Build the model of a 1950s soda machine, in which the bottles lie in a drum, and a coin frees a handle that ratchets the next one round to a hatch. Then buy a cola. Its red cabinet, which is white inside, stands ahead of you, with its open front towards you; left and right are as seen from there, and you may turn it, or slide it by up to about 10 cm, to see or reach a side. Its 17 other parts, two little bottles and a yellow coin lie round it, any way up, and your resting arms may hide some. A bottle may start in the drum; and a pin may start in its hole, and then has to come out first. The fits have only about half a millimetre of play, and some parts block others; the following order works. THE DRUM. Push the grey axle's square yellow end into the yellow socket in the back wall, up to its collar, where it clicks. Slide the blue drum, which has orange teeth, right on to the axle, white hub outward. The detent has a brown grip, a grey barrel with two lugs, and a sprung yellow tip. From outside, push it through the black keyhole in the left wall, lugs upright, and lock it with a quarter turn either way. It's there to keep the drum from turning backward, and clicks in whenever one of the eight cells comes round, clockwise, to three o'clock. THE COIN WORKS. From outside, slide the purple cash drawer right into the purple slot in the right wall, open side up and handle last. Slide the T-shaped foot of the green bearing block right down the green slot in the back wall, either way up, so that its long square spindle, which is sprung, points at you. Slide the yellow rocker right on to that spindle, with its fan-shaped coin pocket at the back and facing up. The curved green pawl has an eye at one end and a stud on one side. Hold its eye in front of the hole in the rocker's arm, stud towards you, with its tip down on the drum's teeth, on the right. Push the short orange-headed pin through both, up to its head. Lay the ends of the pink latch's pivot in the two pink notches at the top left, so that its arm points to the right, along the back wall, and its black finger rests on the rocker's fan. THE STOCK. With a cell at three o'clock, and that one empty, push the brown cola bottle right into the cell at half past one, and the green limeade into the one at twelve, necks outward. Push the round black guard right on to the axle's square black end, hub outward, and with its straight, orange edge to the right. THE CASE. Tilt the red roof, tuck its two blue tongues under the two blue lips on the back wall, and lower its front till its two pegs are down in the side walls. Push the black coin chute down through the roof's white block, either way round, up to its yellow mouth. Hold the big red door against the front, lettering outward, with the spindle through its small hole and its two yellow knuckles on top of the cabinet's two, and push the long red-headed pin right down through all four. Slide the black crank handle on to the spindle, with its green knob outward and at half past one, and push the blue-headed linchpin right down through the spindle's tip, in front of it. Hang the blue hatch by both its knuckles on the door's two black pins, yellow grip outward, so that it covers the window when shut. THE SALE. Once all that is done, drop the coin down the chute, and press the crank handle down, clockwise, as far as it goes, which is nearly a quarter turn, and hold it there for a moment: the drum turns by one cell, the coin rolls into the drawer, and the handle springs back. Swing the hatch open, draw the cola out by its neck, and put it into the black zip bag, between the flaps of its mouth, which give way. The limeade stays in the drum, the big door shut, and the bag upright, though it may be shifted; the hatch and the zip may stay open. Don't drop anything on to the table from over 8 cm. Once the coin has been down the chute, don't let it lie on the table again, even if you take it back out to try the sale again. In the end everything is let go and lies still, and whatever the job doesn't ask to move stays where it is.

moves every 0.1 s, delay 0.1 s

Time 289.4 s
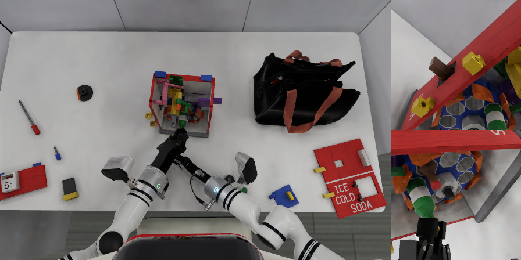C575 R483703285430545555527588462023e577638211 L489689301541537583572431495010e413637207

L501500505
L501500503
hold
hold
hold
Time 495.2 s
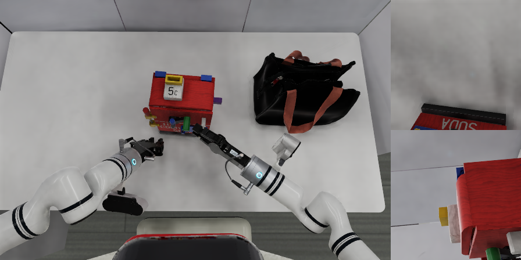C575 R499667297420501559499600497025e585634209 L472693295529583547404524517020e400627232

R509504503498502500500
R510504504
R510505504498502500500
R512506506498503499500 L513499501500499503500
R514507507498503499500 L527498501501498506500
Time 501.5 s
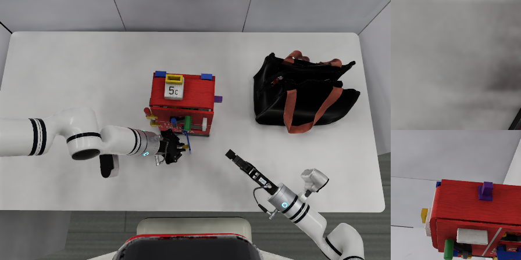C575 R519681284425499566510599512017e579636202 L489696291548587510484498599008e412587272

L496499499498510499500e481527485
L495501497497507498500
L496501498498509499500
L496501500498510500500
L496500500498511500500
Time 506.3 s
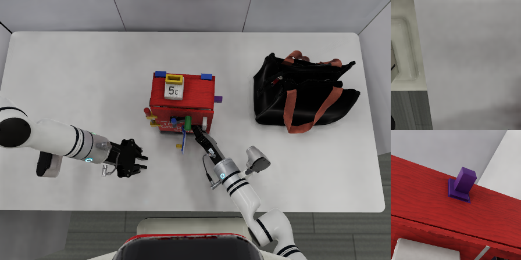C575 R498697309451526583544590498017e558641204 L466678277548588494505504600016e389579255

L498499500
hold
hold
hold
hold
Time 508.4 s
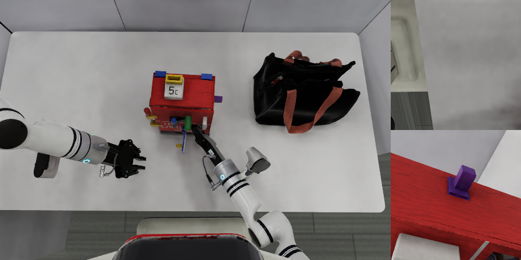C575 R498698307450526583544590498009e560641204 L465678277547588494505504600016e388578254

R499500485
R499500484
R499500484e505497492
R499500484e505497492
R500500485
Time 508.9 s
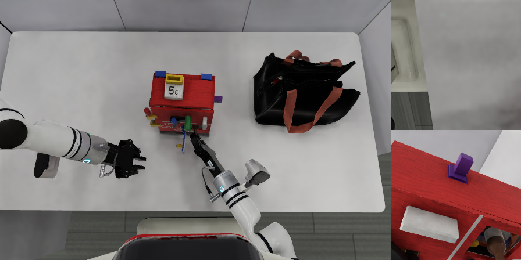C575 R497698300450526583544590498009e561640199 L465678277547588494505504600016e388578254

R500500485
R500499487
R500498489
R500498491
R499498495
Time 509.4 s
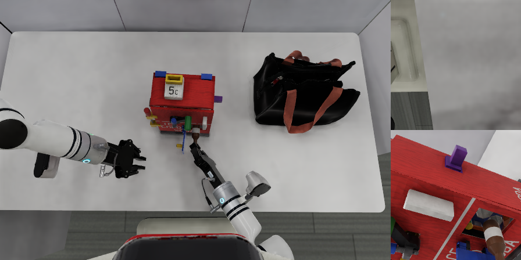C575 R497698293450526583544590498009e561639194 L465678277547588494505504600016e388578254

R499499496
R499498494
R499498493
R500499493e505499499
R500498495e505500501
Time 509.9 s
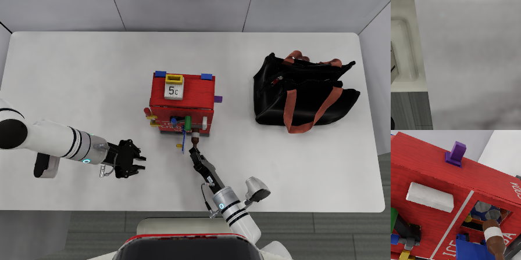C575 R496698290450526583544590498009e561638192 L465678277547588494505504600016e388578254

R500499498
R500498501
R500498501
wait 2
R501495489498497507492
R501492477496495514492
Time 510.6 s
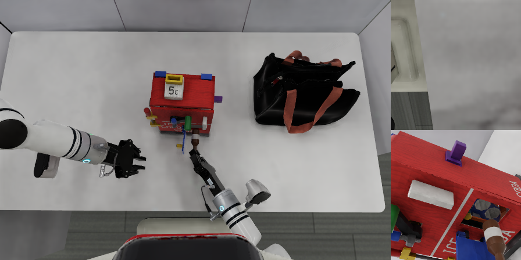C575 R496698288449525582542591498009e564638192 L465678277547588494505504600016e388578254

R507491477493495515492
R510490481491497515492
R514487489489499514492
R515488492488499513492
R516488497488500512492
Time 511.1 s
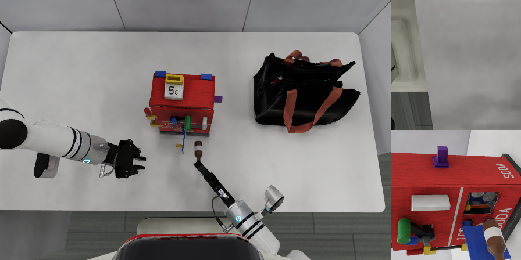C575 R500692279439522576515598484009e578634193 L465678277547588494505504600016e388578254

R516489497487501511492
R516488499487502510492e522485497
R517488500487502509492
R518489502487503508492
R518489503487503509492
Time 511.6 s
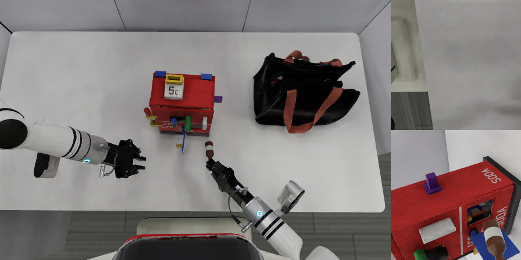C575 R508685279436527572494592461009e590626194 L465678277547588494505504600016e388578254

R517488504487503509492
R518488505487503508492
R518488506487504507492
R519488506487505507492e516482501
R518488507486505507492
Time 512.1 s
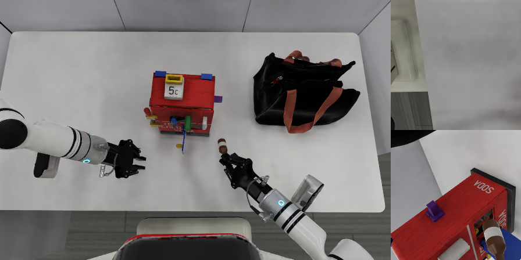C575 R516679282437534570476577441009e601618197 L465678277547588494505504600016e388578254

R519488507487505506492
R518488508487506506492
R519489509487506506492
R519488509487507506492
R519488510487507505492
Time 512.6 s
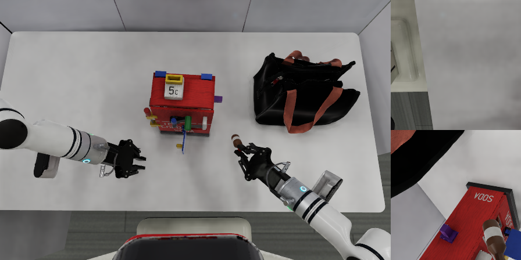C575 R525672286439542567460557428009e608608199 L465678277547588494505504600016e388578254

R518488510487508506492
R519489511487508505492
R519488512487508505492
R519488512487508505492e509483510
R519488512488509504492
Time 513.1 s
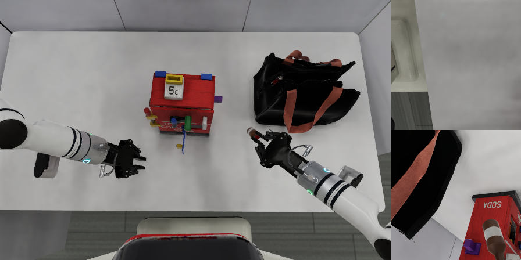C575 R535666293444552565443533425009e612601201 L465678277547588494505504600016e388578254

R519488513488509503492
R518488514488510504492e507486514
R519488515489511503492e508483518
R521488517490510501492
R521488517489510501492
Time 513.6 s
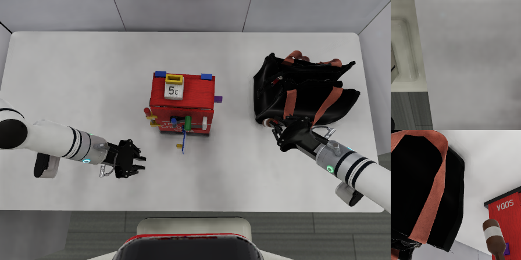C575 R545660300452562562427511433009e615594207 L465678277547588494505504600016e388578254

R521488519489512502492
R522488519490513502492
R522488520490514501492
R523488521490514500492
R522487524491514500492
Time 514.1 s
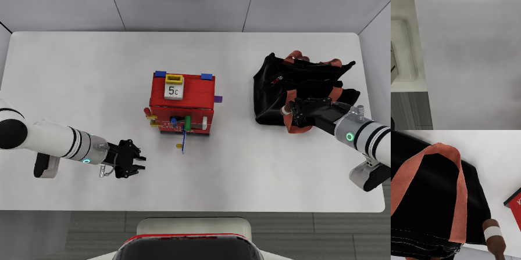C575 R555654309464572559413496451009e617587218 L465678277547588494505504600016e388578254

R523487525491516500492
R521487525492515499492
R519488524494513498492
R518490525494514498492
R518491525494514497492
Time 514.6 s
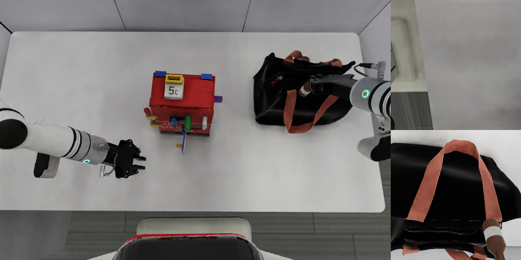C575 R565649320478580556404491475009e615581231 L465678277547588494505504600016e388578254

R512492521496510497492
R509495518498508497492
R508497515498507497492
R507497514498506497492
R505498512498505498492
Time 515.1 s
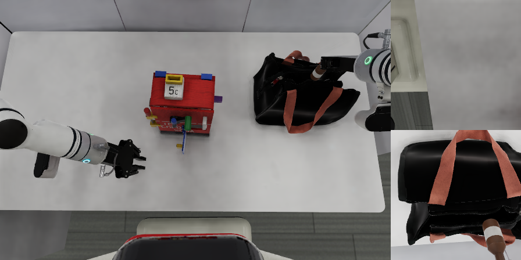C575 R572646331493585552400495496009e610578245 L465678277547588494505504600016e388578254

R504499509499504498492
R503499507499504498492
R503499506499503499492
R503499506499502499492
R503500506499502498492
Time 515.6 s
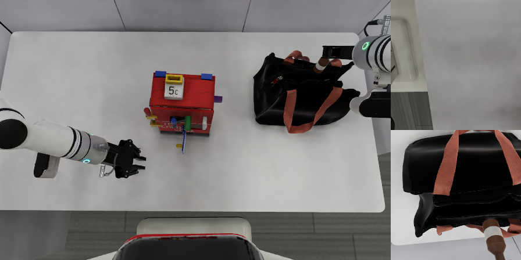C575 R574645335499586551400498502009e607578250 L465678277547588494505504600016e388578254

R502500506500502498492
R502500504
R502501501
hold
hold
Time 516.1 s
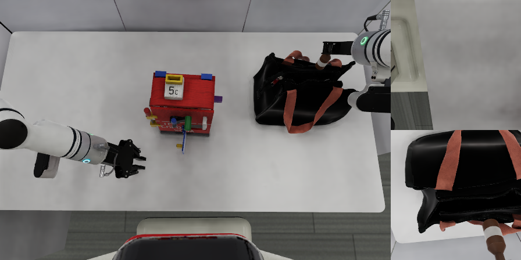C575 R575645337502586551400499504009e605578252 L465678277547588494505504600016e388578254

hold
R501503500
R500505500
R500507499
R499507499
R499506499
R498505500
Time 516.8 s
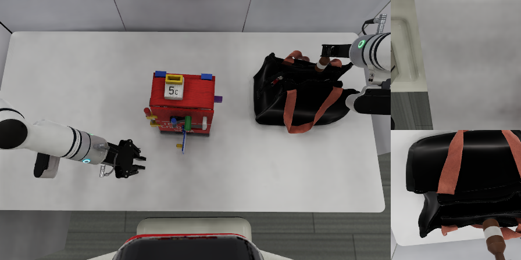C575 R575648337502586551400500504009e605579252 L465678277547588494505504600016e388578254

R499506500
R499507499
R499508499
R499506499
R499505499
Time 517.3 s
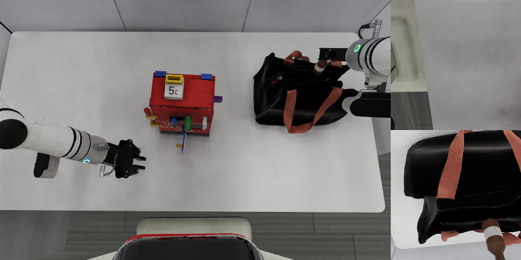C575 R575650337502586551400500504009e605580252 L465678277547588494505504600016e388578254

R499506500
R499507500
R499507499
R499505499499501500492
R499506499
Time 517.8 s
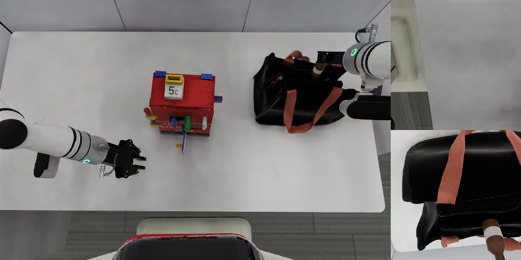C575 R575654336502586550400500505010e605582252 L465678277547588494505504600016e388578254

R499506500
R500506499
R500507499
R499507499
R498507499
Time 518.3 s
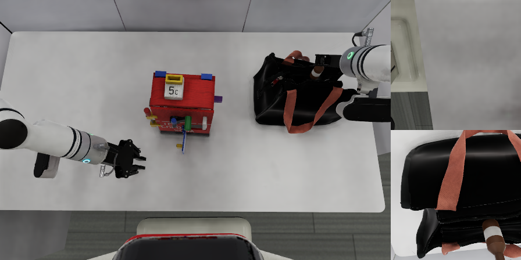C575 R575657336503587550400500505010e605584252 L465678277547588494505504600016e388578254

R498507499
R499507499
R499507499
R499507499
R499507499
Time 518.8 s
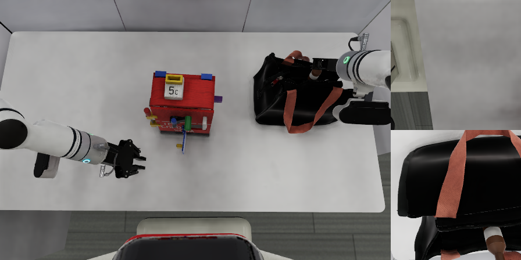C575 R575660336503587550400500505010e605586252 L465678277547588494505504600016e388578254

R499506499
R499506499
R499506499
R499506499
R498506499
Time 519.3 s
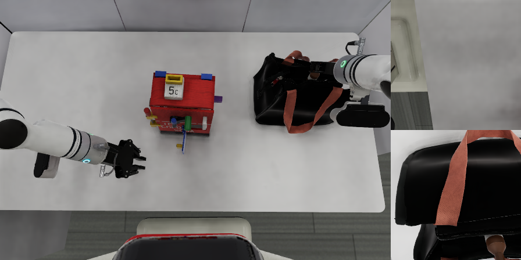C575 R575663335503587550400500505010e605587251 L465678277547588494505504600016e388578254

R499506499
R499505499
R499503499
hold
hold
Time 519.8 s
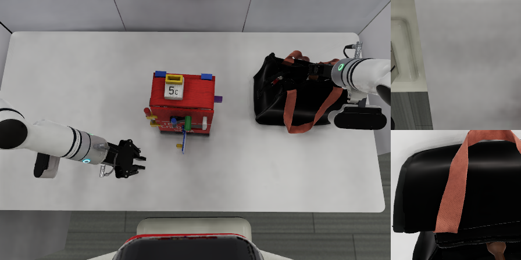C575 R575665335503587550400500505010e605589251 L465678277547588494505504600016e388578254

hold
hold
hold
hold
hold
